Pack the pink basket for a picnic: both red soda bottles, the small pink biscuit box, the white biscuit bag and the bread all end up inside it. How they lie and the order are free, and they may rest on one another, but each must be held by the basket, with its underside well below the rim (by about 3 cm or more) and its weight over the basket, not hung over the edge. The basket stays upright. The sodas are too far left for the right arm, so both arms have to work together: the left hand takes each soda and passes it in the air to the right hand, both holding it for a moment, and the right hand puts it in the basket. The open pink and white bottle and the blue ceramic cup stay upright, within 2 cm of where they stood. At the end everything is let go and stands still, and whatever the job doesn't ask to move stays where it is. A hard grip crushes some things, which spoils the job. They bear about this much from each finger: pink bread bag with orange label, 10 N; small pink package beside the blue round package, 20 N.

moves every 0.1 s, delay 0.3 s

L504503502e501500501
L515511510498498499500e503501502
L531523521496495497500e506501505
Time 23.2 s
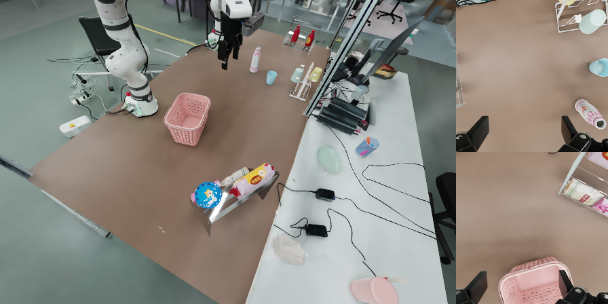C555 R504601423506600497455500411088e396557475 L627607654506600499445503416089e517560708

L543534534495493496500e508502508
L550541546494491494500e510502510
L553546557494489493500e511503512
L551550569494487492500e511503514
L546551579495486491500e511503515
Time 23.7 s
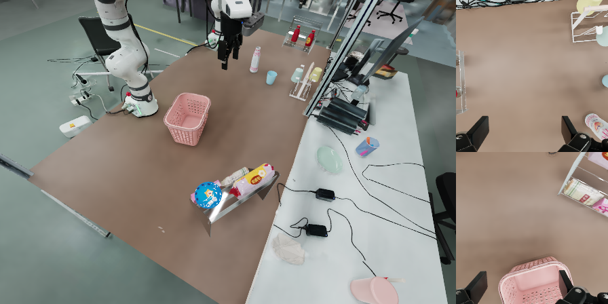C555 R504601423506600497455500411088e396557475 L640618666511599495453501412089e520561710

L538549586496486490500e509503516
L528546590497486490500e508503517
L518542589498486491500e507503517
L509537582499487492500e506503515
L503529568500489493500e504502513
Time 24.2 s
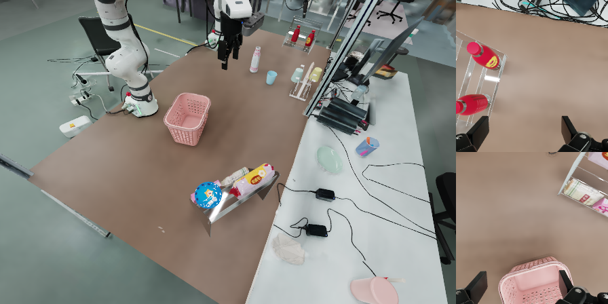C555 R504601423506600497455500411088e396557475 L664644708528596492478499403089e526563718

L499520550501492495500e502501509
L498511528501495497500e501501505
L500503508e500500501
hold
hold
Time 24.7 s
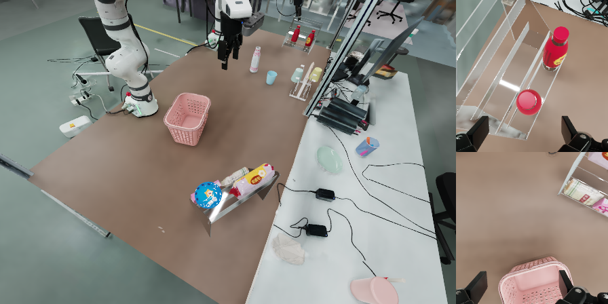C555 R504601423506600497455500411088e396557475 L666660745540592500498500400089e529564725

hold
hold
R503504514501494496500 L505509499500500500485
R506508527503488492500 L510518497500500500485
R506511536503486490500 L515525495500500500474
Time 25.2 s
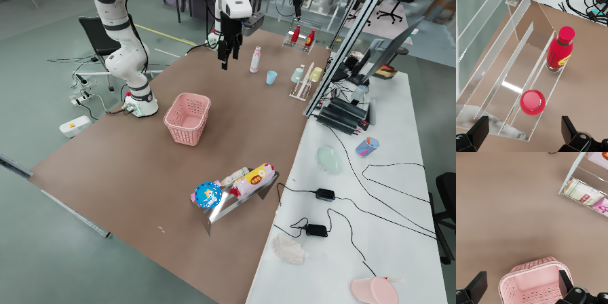C555 R504601423506600497455500411088e395557475 L667660746541591500499500400089e530564725

R505511533503486491500 L515523494500500499484
R507512532503486491500 L511517497500500499482
R507511532503486490500 L509516499500500500489
R506510532503486490500 L508515499
R506510533503486491500 L509514499
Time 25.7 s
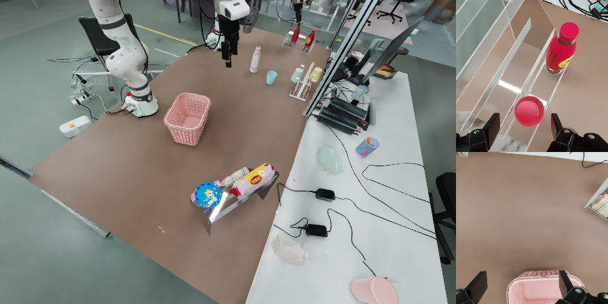C555 R507605438519598505476509403088e385555480 L671670744541591500499501400062e536568724

R507511533503486491500 L505507500499501499460
R508510533503487490500 L502502500499501499460
R506509533504487490500 L500499500500500500460
R506510533504486491500 L500500498500500500460
R507511532503486491500 L500500499500500500467
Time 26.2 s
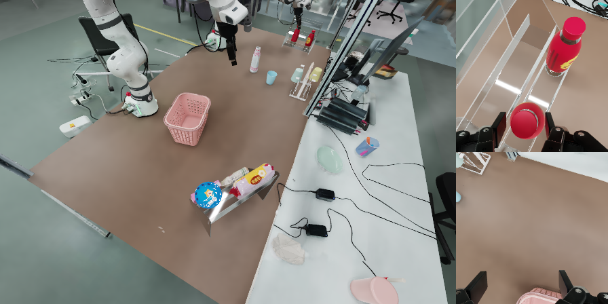C555 R511611455532593517505516401088e377554483 L674676744541591500499500400047e541572724

R507510532503486490500 L499500501500500500471
R506509533503486490500 L500500500500500500471
R505509532504486491500 L500500500500500500471
R507509532504486491500 L500491500
R507509532504486490500 L500481500
